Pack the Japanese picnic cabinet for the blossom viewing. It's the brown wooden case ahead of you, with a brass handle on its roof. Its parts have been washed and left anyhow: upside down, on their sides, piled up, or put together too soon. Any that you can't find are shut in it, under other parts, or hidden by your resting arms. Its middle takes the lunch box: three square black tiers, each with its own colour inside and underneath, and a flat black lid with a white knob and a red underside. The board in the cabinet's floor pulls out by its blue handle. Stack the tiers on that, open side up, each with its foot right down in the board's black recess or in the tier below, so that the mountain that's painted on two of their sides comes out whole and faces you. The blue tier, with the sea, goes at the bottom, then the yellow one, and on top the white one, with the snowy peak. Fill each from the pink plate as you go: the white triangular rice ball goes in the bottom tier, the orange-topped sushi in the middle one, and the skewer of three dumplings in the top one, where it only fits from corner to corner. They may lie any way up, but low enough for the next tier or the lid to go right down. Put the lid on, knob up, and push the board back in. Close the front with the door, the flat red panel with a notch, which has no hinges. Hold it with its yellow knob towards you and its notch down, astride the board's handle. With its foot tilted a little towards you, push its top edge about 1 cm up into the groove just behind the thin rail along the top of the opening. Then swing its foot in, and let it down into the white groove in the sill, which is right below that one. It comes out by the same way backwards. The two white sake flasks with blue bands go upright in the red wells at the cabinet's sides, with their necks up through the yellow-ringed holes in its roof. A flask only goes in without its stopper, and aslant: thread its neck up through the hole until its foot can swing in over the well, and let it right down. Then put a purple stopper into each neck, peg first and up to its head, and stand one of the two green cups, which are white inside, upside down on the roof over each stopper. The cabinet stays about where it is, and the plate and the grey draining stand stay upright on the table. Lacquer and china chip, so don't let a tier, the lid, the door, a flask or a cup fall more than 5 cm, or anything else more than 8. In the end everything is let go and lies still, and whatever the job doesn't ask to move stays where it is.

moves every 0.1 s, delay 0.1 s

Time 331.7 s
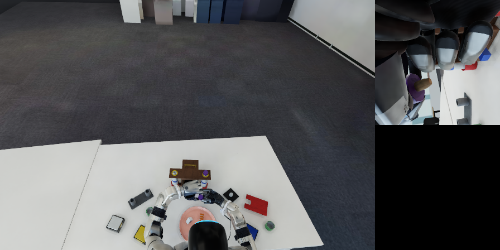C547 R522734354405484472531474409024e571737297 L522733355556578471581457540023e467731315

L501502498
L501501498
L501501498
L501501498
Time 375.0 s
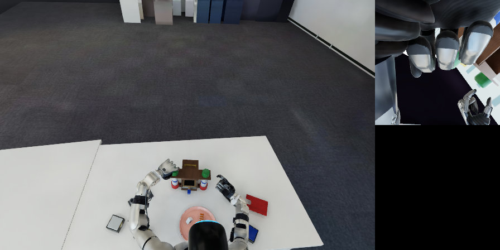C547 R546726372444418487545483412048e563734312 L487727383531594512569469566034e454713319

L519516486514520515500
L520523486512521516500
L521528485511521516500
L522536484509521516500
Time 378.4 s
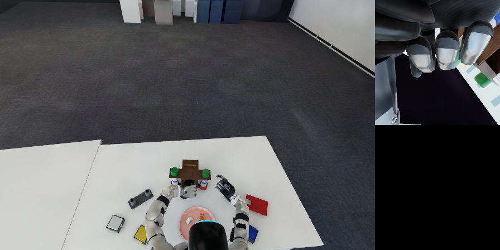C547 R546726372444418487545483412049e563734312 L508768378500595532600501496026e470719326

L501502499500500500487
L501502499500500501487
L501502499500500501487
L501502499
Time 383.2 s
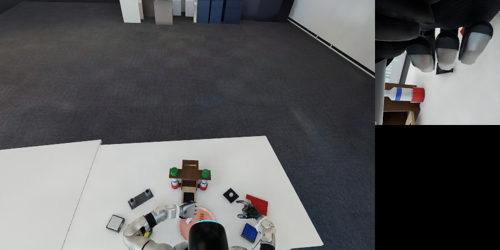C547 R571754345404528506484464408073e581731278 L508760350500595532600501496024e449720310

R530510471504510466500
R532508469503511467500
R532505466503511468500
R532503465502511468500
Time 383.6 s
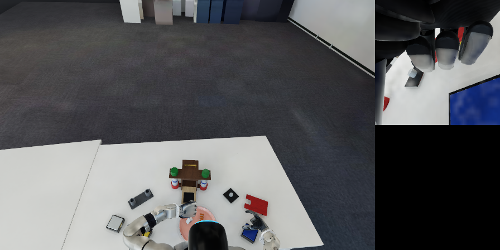C547 R580759335423562517462478410073e579727265 L507760350500595532600502497024e449720310

R529503468502509471500
R527503471501508473500
R520506478500506480500
R514509483500504486500
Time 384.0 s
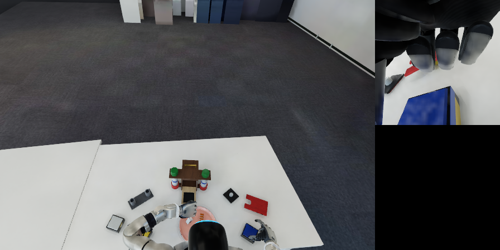C547 R588761325447581526449495414073e575723256 L507760351500595532600501497024e449720310

R508509490499502492500
R505511491498502495500
R505507492497502497500
R505505492498502498500
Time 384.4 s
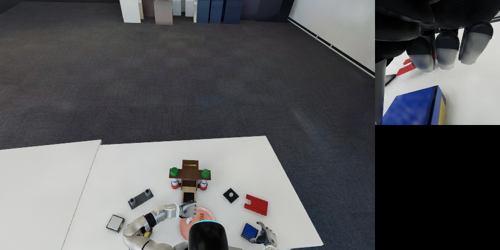C547 R590763324454584528448501415073e574724254 L507760351500595532600501497024e449720310

R506503492498502498500
R506502493498502498500
R505502493498502498500
R505502493498502498500
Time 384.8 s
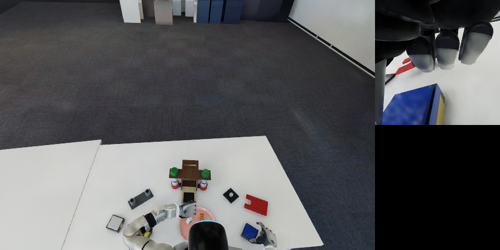C547 R590764323455585528448501415073e574724254 L507760351500595532600501497025e449720310

R505501494
R504500497
R502500498
R501501498
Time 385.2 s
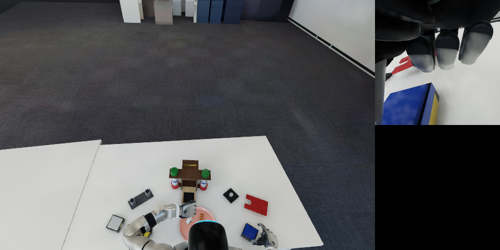C547 R591764322456586528447500415073e573723253 L507760351500595532600501497025e449720310

hold
hold
hold
R499509501
R497517502
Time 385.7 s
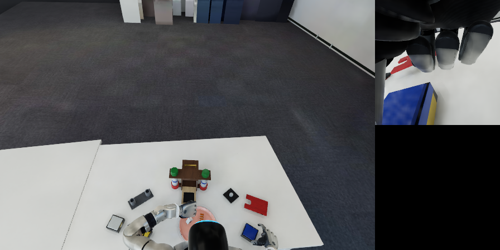C547 R591764322457586528446500416073e573723253 L507760351500595532600501497025e449720310

R495521501
R495520501
R496516501
R496513501
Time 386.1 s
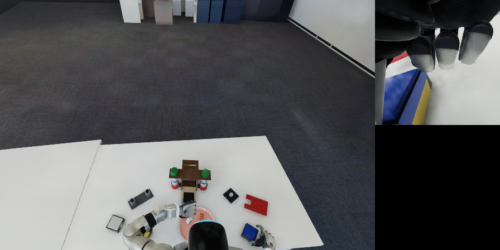C547 R591770322457586528446501416073e573726255 L507760351500595532600501497025e449720310

R496508500
R497505500
R498502501499499501460
R498501502499499501460
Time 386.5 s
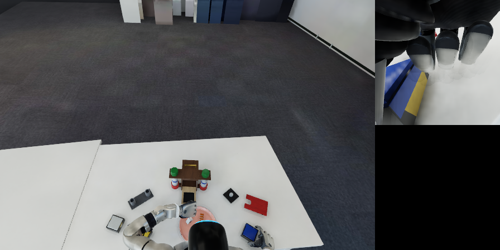C547 R590773322457586528446500416069e572727256 L507760351500595532600501497025e449720310

R498501501500499501460
R498501501500499501460
R498500501500499501460
R498499500
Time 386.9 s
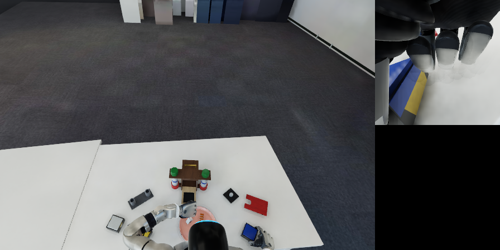C547 R590773322457586528446500416065e572727256 L507760351500595532600501497025e449720310

R499497500
R499498500
R500498500
R501498501
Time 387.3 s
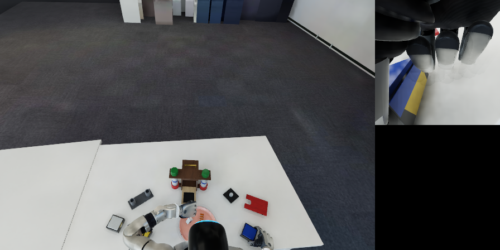C547 R589773322456586526447499415065e572727256 L507760351500595532600501497025e449720310

R501498501
R501498500
R501498501
hold
hold
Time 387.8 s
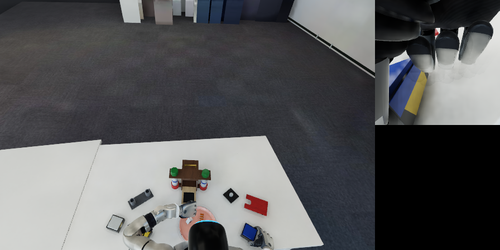C547 R590773322456586527447499415065e573727256 L507760351500595532600501497025e449719310

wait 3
R500495500 L502485498495496495500
R500491500 L505470496490492490500
R500483500 L510464495483488483518
R500478500 L514467495478485478518
R492474506502498503490 L513474497477484475524
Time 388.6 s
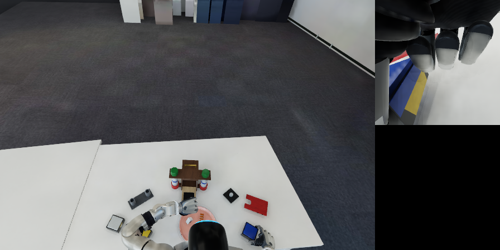C547 R590769322456586527447499415065e573726255 L509751350510597520599488508036e448718310

R484474512505496506490 L512478499478484475518
R470477522510491513490 L509483500480484476525
R459481528514488518490 L507486501482483477519
R449481531516485521490 L504490501482483477508
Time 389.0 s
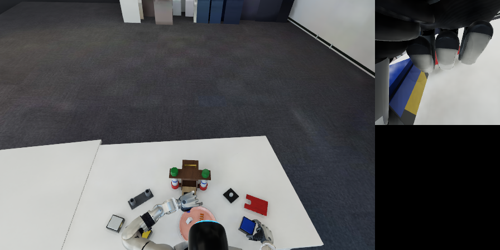C547 R583760328446579530453502412065e573725255 L513744350537593501588465533068e448720308

R445481529517483522490 L504491501482484476500
R445477526517483523490 L503492501480485475500
R445474524517483524490 L503492500479485474500
R446469520517483526490 L502490499478487472500
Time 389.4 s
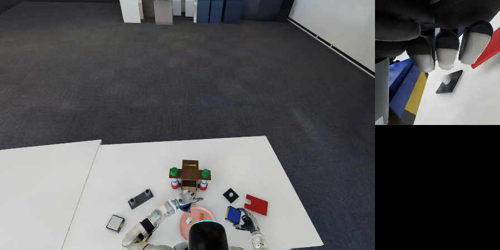C547 R565752339422555532469511406065e572732262 L514742350563577491566453559072e449725303

R446465518517482528490 L501488500478489471500
R448464515517482529490 L500484501479492469500
R449464514517482530490 L499482502479492468500
R452469512516483527490 L499478502481493467500e511516486
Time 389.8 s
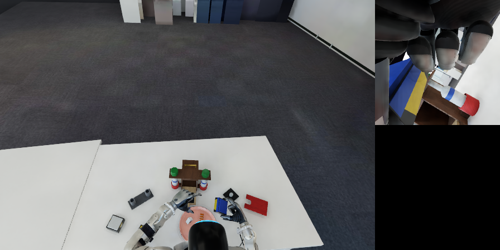C547 R547739346405520522482523404065e568738271 L515738350588546485538452579072e451730298

R455473511515483524490 L500475502482494466500
R464481507512486518490 L504475501486495471500
R470486504509489513490 L509476499489496476500
R481492500505493507490 L512483496493498486500
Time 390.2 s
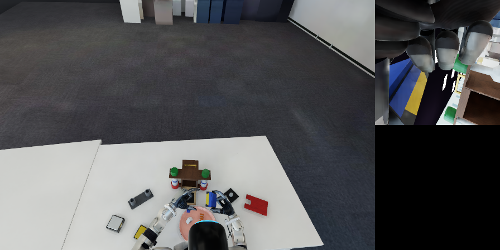C547 R534730350401491507490535407065e562743280 L516730352599506488514458590072e455736295

R488495499503496504490 L512489494496500493500
R493497499501497502490 L508496494
R494497499501498502490 L505499495
R494497499501498502490 L503500496
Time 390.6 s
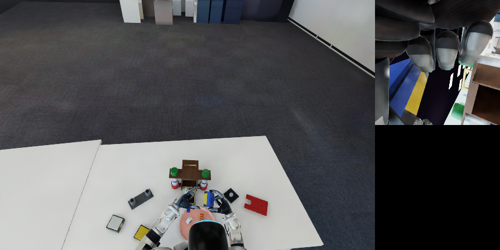C547 R531729350401487505491537407065e561743282 L518726351599496490508462592072e457737295

R494497499501498501490 L503500496
R495497499 L503500496
R497498499 L503500496
R498498500 L502499497
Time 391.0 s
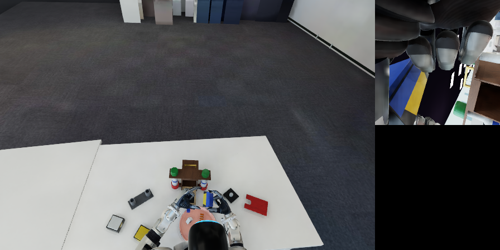C547 R530729349401486503492537407065e560743282 L518726351599496490508462592072e457737295

L502500498
hold
hold
hold
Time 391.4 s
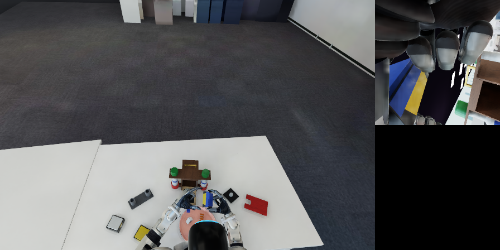C547 R530729349401486503492537407065e560743282 L519726351599496489509462592072e458738295

hold
L507497497
L515493494500499499500
L519492494
L518493495
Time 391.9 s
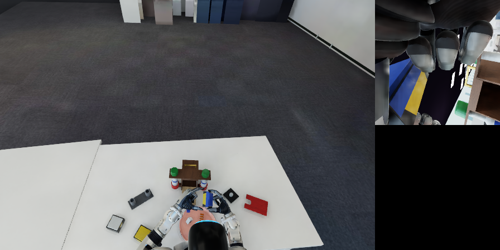C547 R530728349401486503492537407065e560743282 L522725349599494489508462592072e459738295

L514496496
L510497496
L507498498499500501500
L504498499
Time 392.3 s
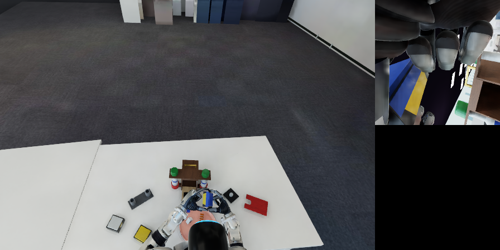C547 R530728349401486503492537407065e560743282 L527723348599494490508462592072e461739296

L502499500500500501460
L501500500500500501460
L502500500501500501460
L501500500501500501460
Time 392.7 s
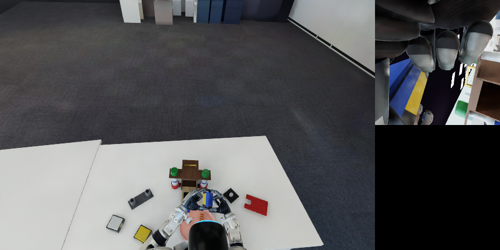C547 R530728349401486503492537407065e560743282 L527723348599494490507463593066e462739297

L501500500501500500460
hold
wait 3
R500501500500499500514
R500500500500500500514
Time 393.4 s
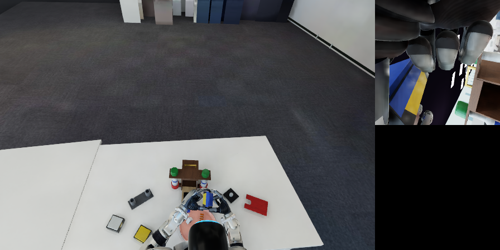C547 R530728349401486503492537408065e560743282 L527722348599495490507463592066e462739297

R506499500500500500512
R514497499
R524494498
R530492498
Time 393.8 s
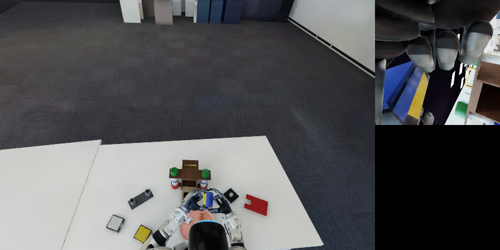C547 R532728349401487502493537408074e562743282 L528723348599495490508462592066e462739297

R534483498499503500500 L500501502506502508490
R537475498498506499500 L500503503513504516490
R529467496498508498500 L499507505520505524490
R520463495498510497500 L498510507522506526490
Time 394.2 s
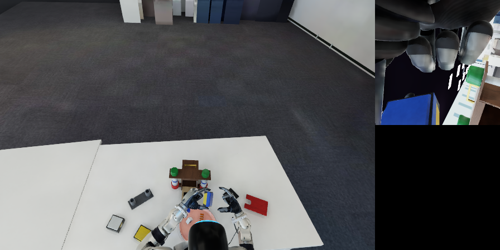C547 R543722349401489506490536407074e568740280 L528723349599508487515454588066e460737300

R511468495499509496500 L495512508523506528490
R507474496500508496500 L493514509523506528490
R505486499501505498500 L492517510523507528490
R504493500500503499500 L492519511523508527490
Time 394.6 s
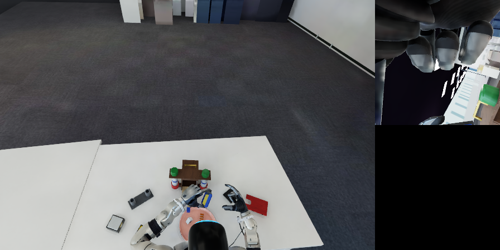C547 R546713347401493515484536408074e573737277 L526726351588545486540442570066e455730307

R504498500 L492522512524509527490
R504498500 L491525513524509527490
R504499500 L490526515525510527490
R504499500 L488527517525510526490
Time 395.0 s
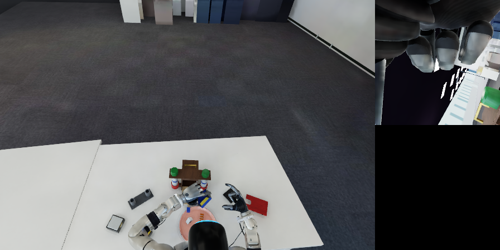C547 R546712347402494516483536408075e573737277 L524734354567574494568443546066e453723312

R503500500 L485527520524510526490
R502500500 L483527521524510527490
L478527524523510528490
L475529525522510528490
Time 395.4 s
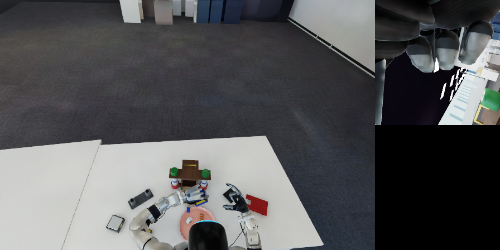C547 R547711347402494517482536408075e574737277 L520744359539592510589460519066e454719317

L471530526519509528490
L469530525516508527490
L475525520511506520490
L481521516508504514490
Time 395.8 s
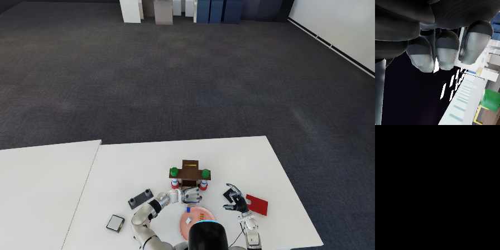C547 R547711348402494517482535408075e574736277 L512755366510596526599490501066e456715320

L488513511505501507490
L492508509504500504490
L496501508503499501490
L498498507502498499490
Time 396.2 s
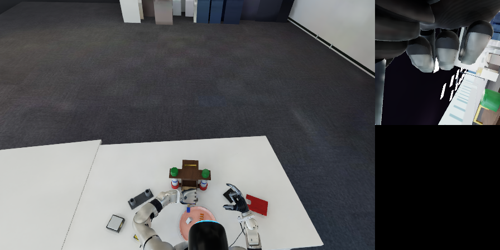C547 R547711347402494517482536408075e574736277 L508761367501596529600501495066e458715321

L498495507502497499490
L499495507502497498490
L499494507502498498490
L499494507502498498490
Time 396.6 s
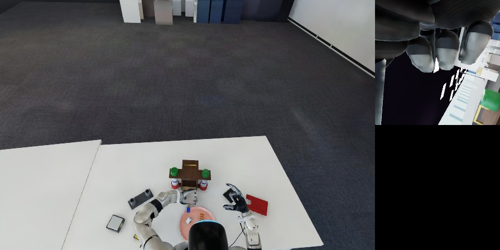C547 R547711347402494517482536408075e574736277 L508762367500596530600501496066e458716321

L499495506
L499496505
L499497503
L500498502
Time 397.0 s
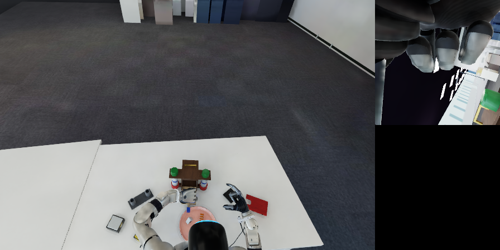C547 R547711347402494517482536408075e574736277 L508761368501595531600500497066e458715321

hold
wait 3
L501503499
L501506499
L501507499
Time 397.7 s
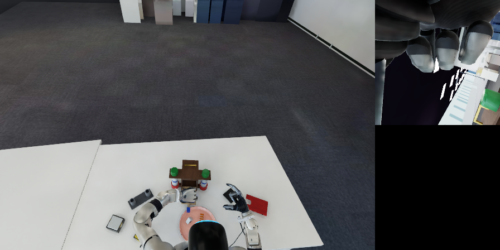C547 R547711347402494517482536408075e574736277 L508761369501595531600499497066e458715322

L499508499
L499508498
L499507498
L499507498
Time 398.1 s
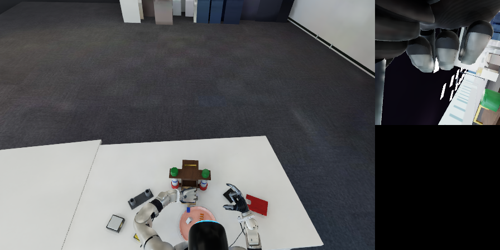C547 R547711347402494517482536408075e574736277 L508762369502595532600499498066e459716322

L499507498
L499507497
L499507497
L498507497
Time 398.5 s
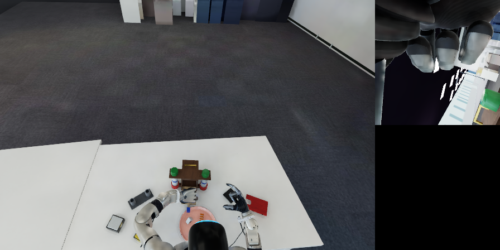C547 R547711347402494517482536408075e574736277 L508763369502595532600499498066e459717322

L498506497
L499504497
L499504497
L499504497
L499504497
